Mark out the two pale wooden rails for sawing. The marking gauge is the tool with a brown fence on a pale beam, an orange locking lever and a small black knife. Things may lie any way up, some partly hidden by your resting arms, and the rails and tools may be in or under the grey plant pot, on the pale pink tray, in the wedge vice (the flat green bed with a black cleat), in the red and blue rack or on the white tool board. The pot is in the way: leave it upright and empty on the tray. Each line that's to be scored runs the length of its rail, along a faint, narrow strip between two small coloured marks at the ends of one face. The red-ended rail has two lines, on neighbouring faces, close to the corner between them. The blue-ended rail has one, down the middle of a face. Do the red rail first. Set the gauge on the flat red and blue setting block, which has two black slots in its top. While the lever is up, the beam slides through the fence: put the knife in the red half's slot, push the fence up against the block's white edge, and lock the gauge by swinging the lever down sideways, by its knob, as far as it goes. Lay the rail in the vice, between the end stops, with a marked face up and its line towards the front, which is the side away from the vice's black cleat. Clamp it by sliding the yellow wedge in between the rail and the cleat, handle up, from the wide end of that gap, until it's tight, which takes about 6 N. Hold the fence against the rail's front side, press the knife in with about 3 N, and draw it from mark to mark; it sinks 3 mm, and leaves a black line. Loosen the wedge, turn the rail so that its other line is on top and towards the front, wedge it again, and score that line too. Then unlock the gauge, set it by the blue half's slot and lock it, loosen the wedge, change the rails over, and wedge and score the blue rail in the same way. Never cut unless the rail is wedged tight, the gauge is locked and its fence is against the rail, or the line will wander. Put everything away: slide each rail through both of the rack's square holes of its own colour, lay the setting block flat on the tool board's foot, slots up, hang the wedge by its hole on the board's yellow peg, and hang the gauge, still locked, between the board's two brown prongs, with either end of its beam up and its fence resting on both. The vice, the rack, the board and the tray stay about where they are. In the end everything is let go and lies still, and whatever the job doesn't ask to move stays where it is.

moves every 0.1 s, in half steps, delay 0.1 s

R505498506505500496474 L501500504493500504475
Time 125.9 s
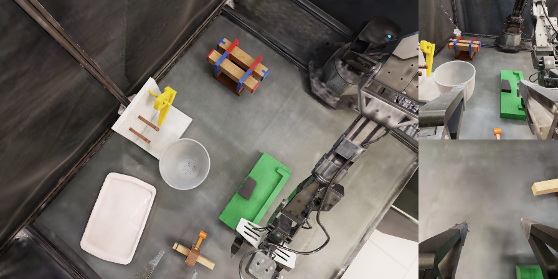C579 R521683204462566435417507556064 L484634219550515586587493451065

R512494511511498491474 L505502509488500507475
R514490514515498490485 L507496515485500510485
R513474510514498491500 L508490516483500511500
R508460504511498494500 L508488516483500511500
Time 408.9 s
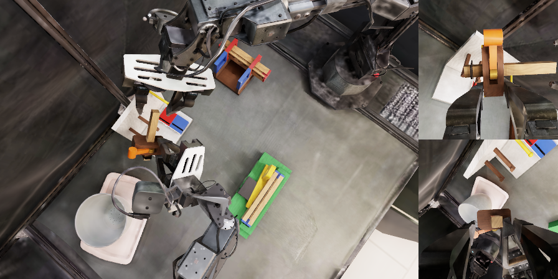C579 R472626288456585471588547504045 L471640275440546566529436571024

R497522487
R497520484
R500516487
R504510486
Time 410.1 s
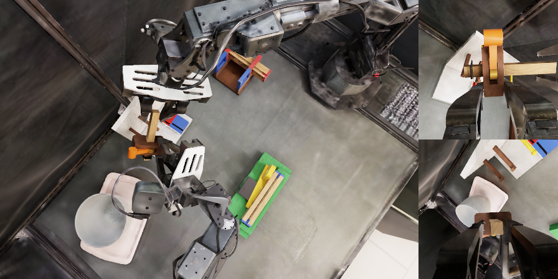C579 R471630286456585472588547506024 L471640275440546566529436571024

R500498500500500500477
R500502500500500500477
R500500500500500500487
R499500498500500500487
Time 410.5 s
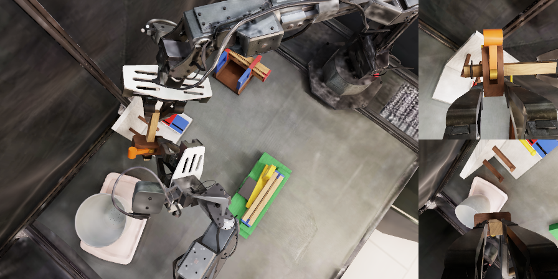C579 R472630286457586472588547506014 L471640275440546566529436571024

R500500500500500500487
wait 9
L500500500500500500514
L500502500500500500514
L500502500500500500512
hold
hold
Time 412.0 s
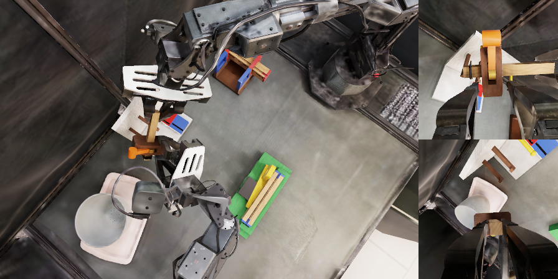C579 R471630286457586472588546506014 L471640275440546566529436571036

R502496499
hold
L511494486
L524482473
L532476461
L543474457
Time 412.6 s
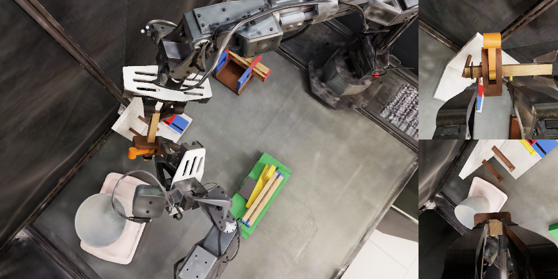C579 R472630286457586472588546506014 L472638273439545565529436571036

R493502504508494501490 L523488443495508504500
R485506504517488502490 L500504428491514505500
R478506505523484499490 L484518417487518506500
R477506503524482501490 L482526414485522507500
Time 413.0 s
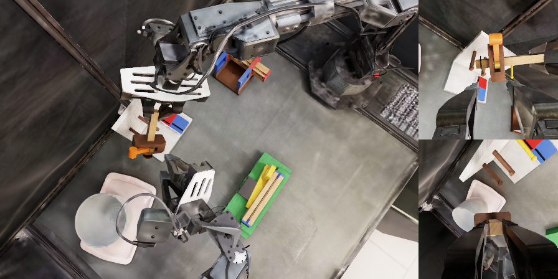C579 R471631287458588476588545512014 L475635263442546567533437571036

R478506505524480501490 L484528415485524507500
R480504504525480503490 L484530415484526508500
R479504506527482501490 L484530415484524508500
R480500504525482503490 L484532415484524508500
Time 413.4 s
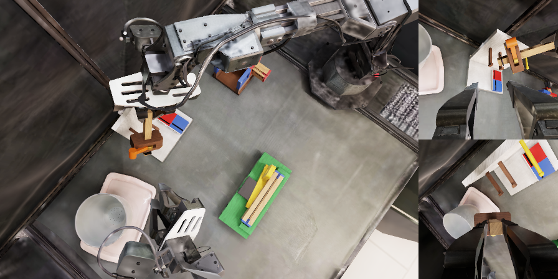C579 R467633288461591484586542528014 L471637249450549571544443570036

R480500504524482501490 L484532415484524508500
R481500505525482503490 L483536416483524511500
R483502504524482501490 L483536419485522510500
R484498505521484501490 L486534429486518509500
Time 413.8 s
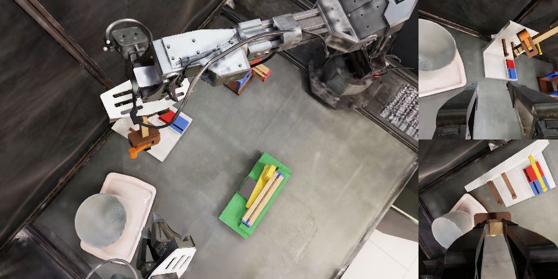C579 R464634288463592494583536543014 L468639235458553574555450567036

R485498504517488502490 L489530442486514509500
R484498508523484502490 L494526464491508508500
R479502506531478503490 L498522481492504506500
R478502505535476502490 L498520491494502508500
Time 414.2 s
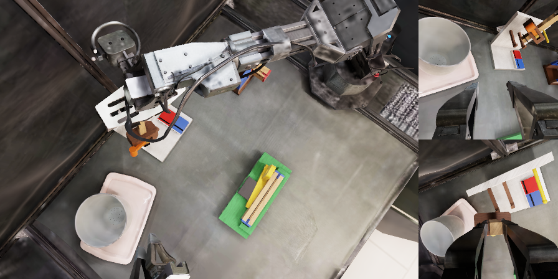C579 R462635289463593502578530555014 L466641227463555575560453565036

R478504505535474502490 L499518496495500507500
R481506505535476502490 L499520496495500507500
R482504507534478503490 L502518496495502507500
R487500506525484503490 L502514496495502504500
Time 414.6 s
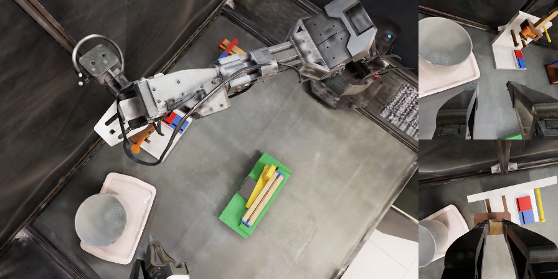C579 R459638290462591516568516572014 L466642226462555574560454565036

R490500503521486504490 L500510497
R491502505521486504490 L500506500
R491506505523484502490
R494510505518488500490
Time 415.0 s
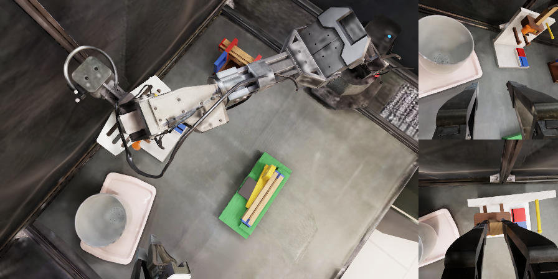C579 R457638290459588524560506580014 L466643226462556574561456565036

R497508505511494501490
R498506504506498501490
R499500506
R501496504
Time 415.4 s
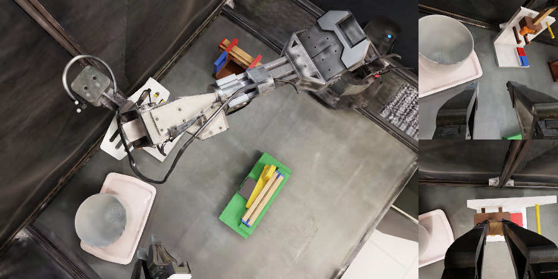C579 R457640290458587527557502582014 L466643226462556574562456565036

R498496504
R500496503
R500494503
hold
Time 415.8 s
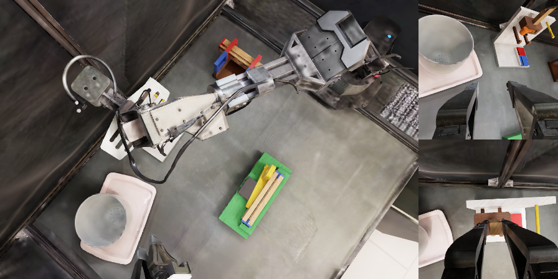C579 R457640290458587528557501582014 L466643226462556574562456565036

R500496503
R500496503
hold
hold
R500496500
R500496503
R500496500
R500496500
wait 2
R500502500
R500506500
R498512501
R498512501
R498508501
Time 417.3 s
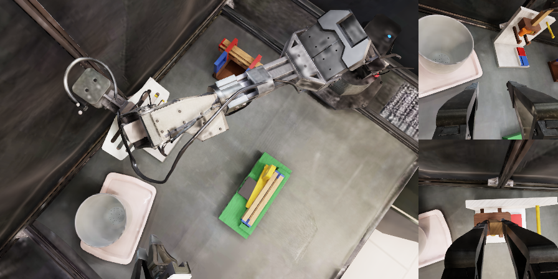C579 R457642290458586528556500583014 L466643226462556574562456565036

hold
hold
R500496503
hold
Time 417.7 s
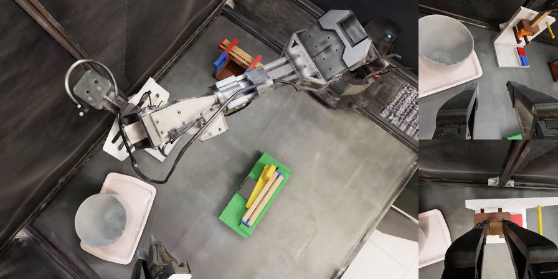C579 R457643290458586528556500583014 L466643226462556574562456565036

hold
hold
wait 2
R500504500
R500508500
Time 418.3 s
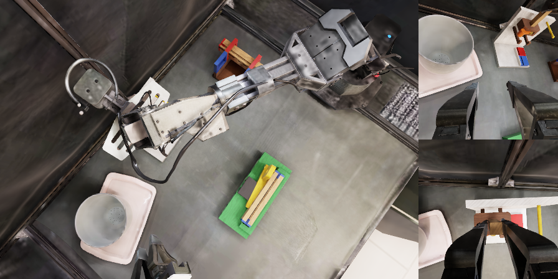C579 R457642290458586528556501583014 L466643226462556574562456565036

R500512500
R500514500
R500514500
R500516500
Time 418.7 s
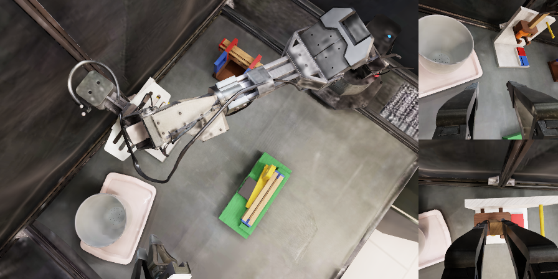C579 R457645290458586528557501582014 L466643226462556574562456565036

R498514501
R498516501
R498510501
R501506502
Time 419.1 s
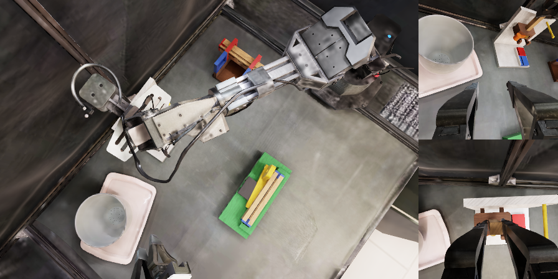C579 R457647290458586528556501583014 L466643226462556574562456565036

hold
hold
hold
hold
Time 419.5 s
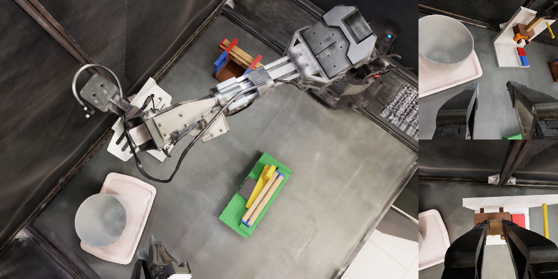C579 R457647290458586528556501583014 L466643226462556574562456565036

R498500501500500500518
R498500501500500500518
R498500501500500500514
hold
hold
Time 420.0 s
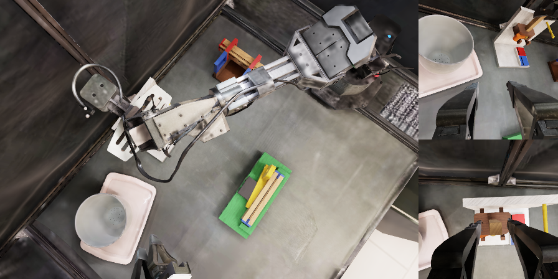C579 R457647290458586528556501583030 L466643226462556574562456565036

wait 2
R512476493
R523450484
R546444470503498503532
R564448461502496506532
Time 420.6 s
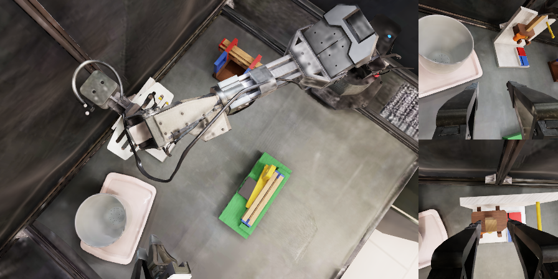C579 R459643291459586529558500582036 L466643226462556574562456565036

R567466458502496506519
R571492460504496505500
R576506466505498503500
R579514467505498503500
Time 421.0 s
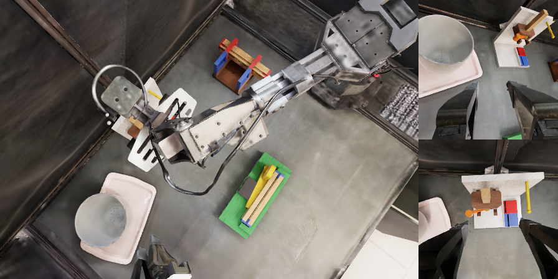C579 R470637285455584529557502582061 L466643226462556574562456565036

R582518464505496503500
R583522466505496503500
R581526467505498503500
R581528470507498502500
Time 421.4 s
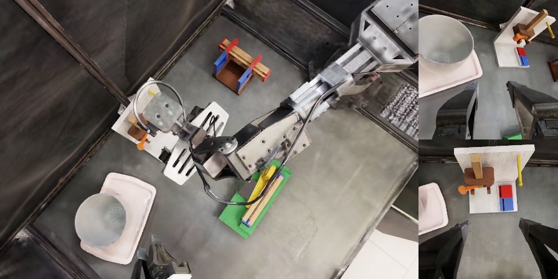C579 R483638280452582531557503582061 L466643226462556574562456565036

R581532470507498502500
R578532469507496502500
R580536468506496501500
R580538471507498502500
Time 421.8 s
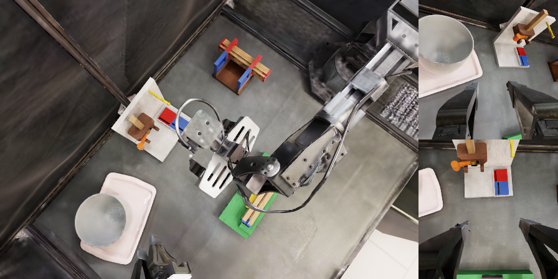C579 R497641274449580532556503583061 L466643226462556574562456565036

R579538474507498502500
R581538473508498501500
R582540474508498501500
R581542475510498502500
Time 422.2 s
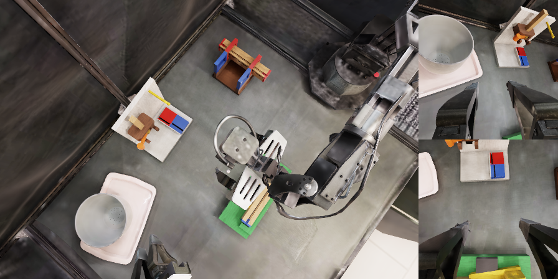C579 R510646269447578532556504583061 L466643226462556574562456565036

R579542477510498502500
R579542477510498502500
R579544479510498502500
R579546479510498502500
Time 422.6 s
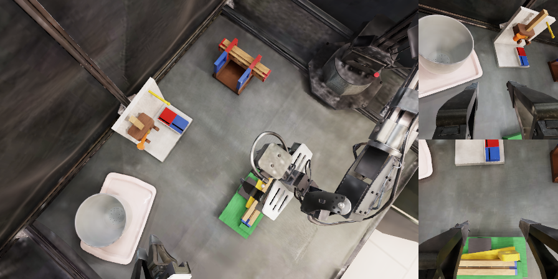C579 R523650265445576533556504583061 L466643226462556574562456565036

R577550481510498502500
R570552484513496503500
R552546491511498501500
R539546497511498501500
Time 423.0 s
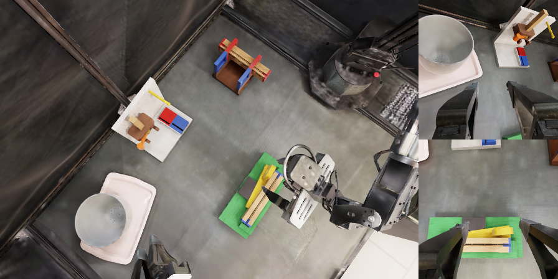C579 R535655260442575533555505584061 L466643226462556574562456565036

R531550500513500503500
R528552503514500501500
R527546501514498501500
R521540504511498501500
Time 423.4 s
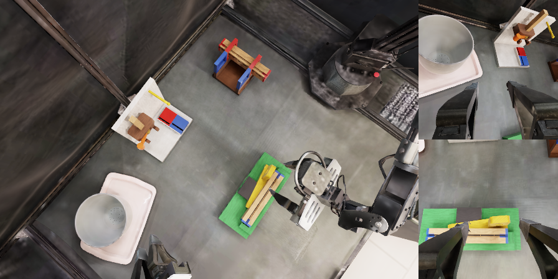C579 R539659259441573534555505584061 L466643226462556574562456565036

R519536505511498501500
R518536506511500501500
R517536505511500501500
R518536506511498501500
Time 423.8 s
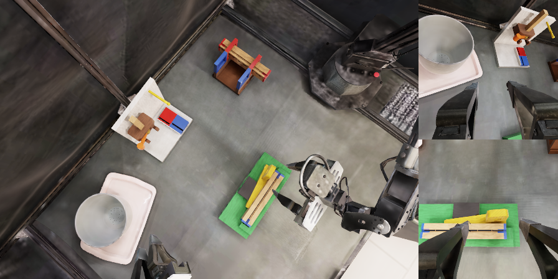C579 R542662259440572535554505584061 L466643226462556574562456565036

R516532507511498501500
R512528505510498500500
R508524506510500500500
R508522509510500500500
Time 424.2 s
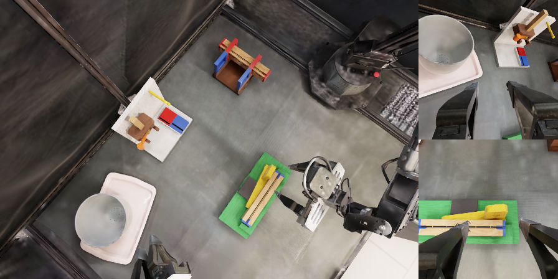C579 R543664258439571535554504584061 L466643226462556574562456565036

R506522508510500500500
R506520508509500498500
R505516506507500499500
R504510505
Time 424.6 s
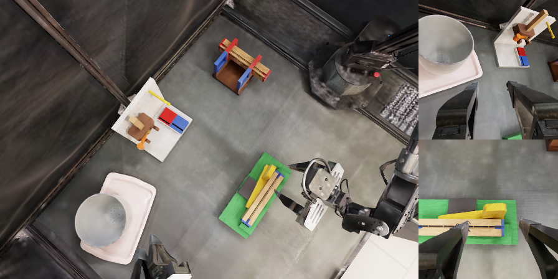C579 R543666259439570537554502584061 L466643226462556574562456565036

R503506503
hold
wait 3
R485518510
R473534517500502500500
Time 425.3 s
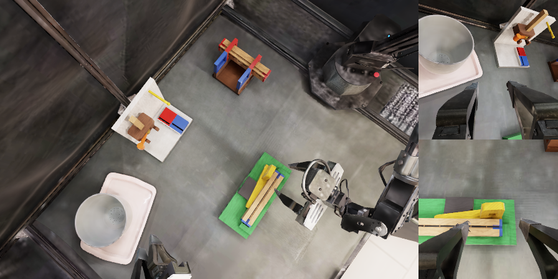C579 R544667259439570538554501584061 L466643226462556574562456565036

R473528517
R471526518
R473526517
R474526516
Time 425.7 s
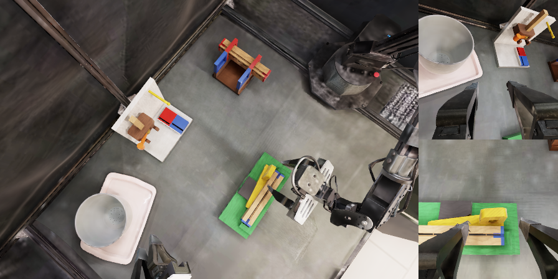C579 R540672262440570539554501584061 L466643226462556574562456565036

R480514511
R489506506
R494502505500502500485
R495502504500502500485
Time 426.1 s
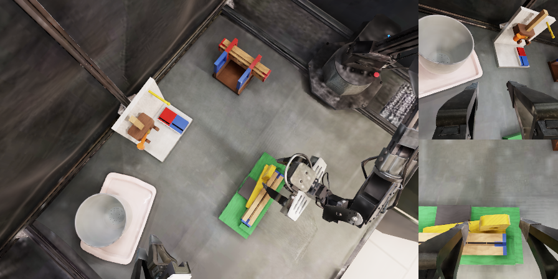C579 R538674263440570539554501584058 L466643226462556574562456565036

R494502502500502500491
R495500504
R496500501
hold
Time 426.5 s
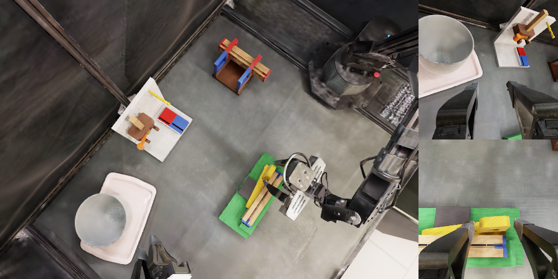C579 R538675264440570539555500584047 L466643226462556574562456565036

R500500500500500500460
R502500499500498500460
R500498500500500500464
R501498502499500498464
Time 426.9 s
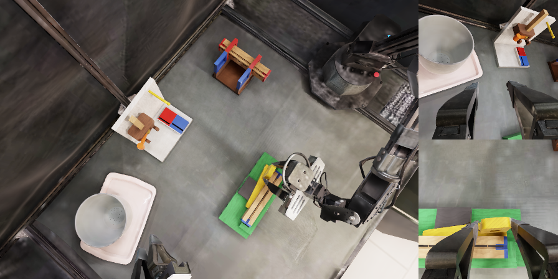C579 R537675263440570539555501584037 L466643226462556574562456565036

R502498499500500500464
R506502508
R510502512
R510504515
R511502520
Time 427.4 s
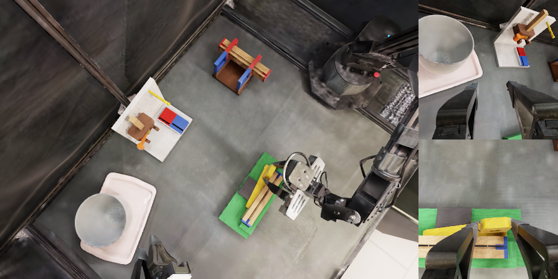C579 R537675263439570538554502584037 L466643226462556574562456565036

R515502524
R517502530
R516502526
R511502520
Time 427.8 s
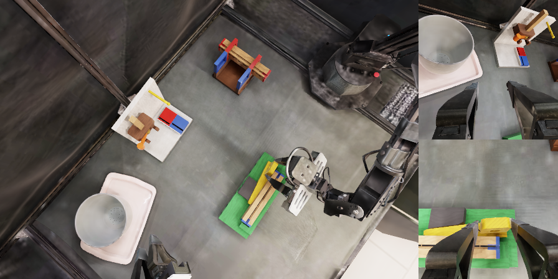C579 R539675266439570538554502584037 L466643226462556574562456565036

R504502512
R502504509
R502504506
R502504506
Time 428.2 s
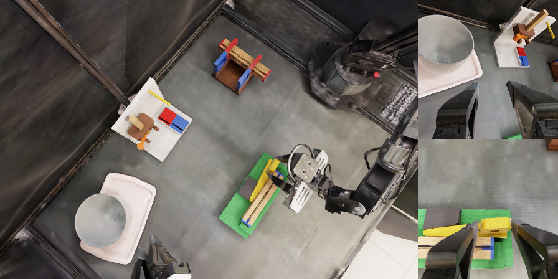C579 R540675267439570538554502584037 L466643226462556574562456565036

R502504506
R502502506
R502502506
R502502506
R501502504
R501502504
hold
R506476511
R511448520
R503424526506500495490
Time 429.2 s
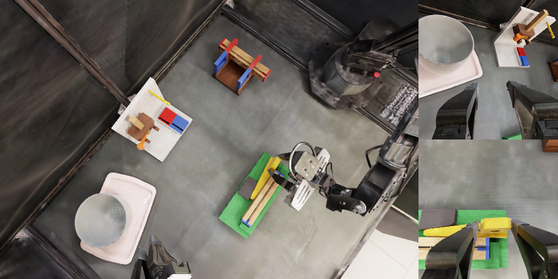C579 R541673269440570540555500584037 L466643226462556574562456565036

R489412524512500493490
R462426523517500489490
R437440518518502488490
R435454512515502490490
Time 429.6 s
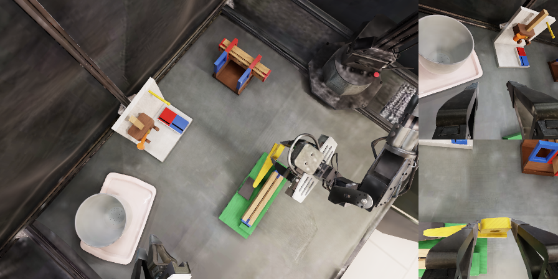C579 R539662276445569548554486583037 L466643226462556574562456565036

R430466513515502490490
R425472510517500489490
R416474512518500490490
R410474514516500492490
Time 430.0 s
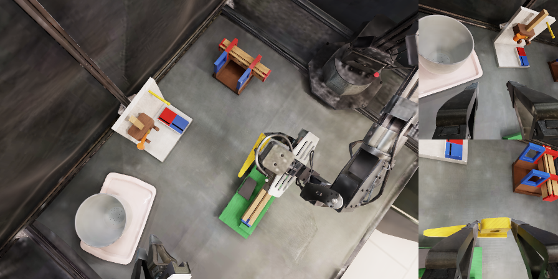C579 R528658281453567557553469579037 L466643226462556574562456565036

R408476513518500493490
R410478514518500493490
R410480514518500493490
R409480515515500493490
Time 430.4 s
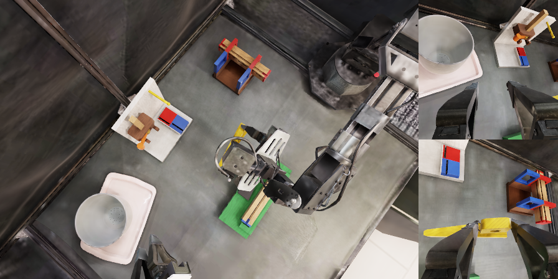C579 R514656285459563566549454574037 L466643226462556574562456565036

R409478515516500495490
R407478516516500495490
R407478516516500495490
R407480519516500495490
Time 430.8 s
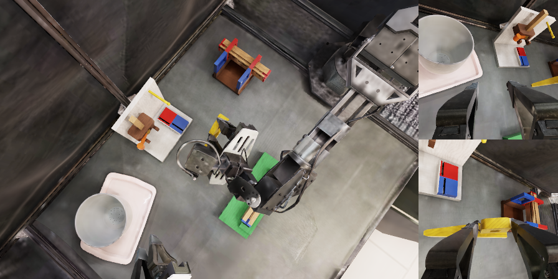C579 R501656290465557574544440567037 L466643226462556574562456565036

R412480522516500497490
R422480522514500499490
R433478516511498501490
R445478512510498502490
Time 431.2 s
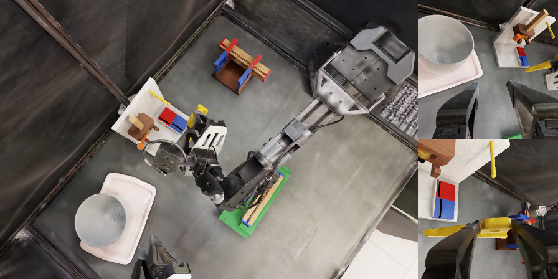C579 R488656295469551580539430560037 L466643226462556574562456565036

R454478507507498502490
R464478501
R468476503499500508490
R471476503498500510490
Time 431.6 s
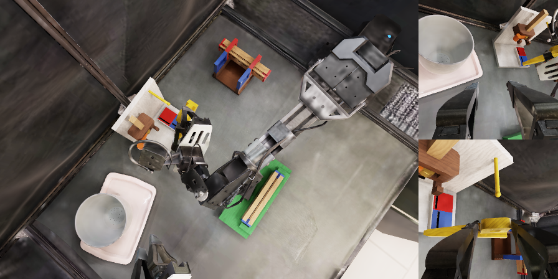C579 R483656297471548583536425556037 L466643226462556574562456565036

R473478504498498510490
R473478504496498508490
R471476503496498508490
R471478503498498510490
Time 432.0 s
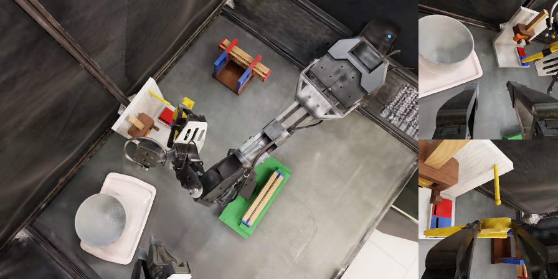C579 R480656298471548583536425555037 L466643226462556574562456565036

R474478500498498510490
R480478498498498510490
R485478494496498508490
R486476493496498511490
